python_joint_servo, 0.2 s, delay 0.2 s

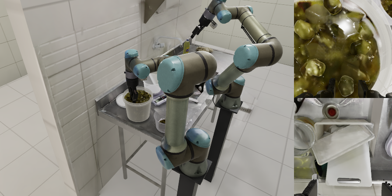R joints 45 -127 110 -96 -72 -41, 371 -396 418, 47 -2 -88, 1 100 -2, 88. L joints 61 -88 112 -114 -90 -84, 478 214 168, 0 0 -100, -82 58 0, 34. Camera -193 1052 951, 45 -67 -58, -83 -56 0
right.servo_j([0.780, -2.216, 1.926, -1.669, -1.249, -0.711])
right.gripper.move(0.088)
left.servo_j([1.059, -1.542, 1.947, -1.990, -1.569, -1.458])
left.gripper.move(0.034)

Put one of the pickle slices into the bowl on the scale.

left.servo_j([1.063, -1.535, 1.953, -2.000, -1.575, -1.454])
left.gripper.move(0.019)
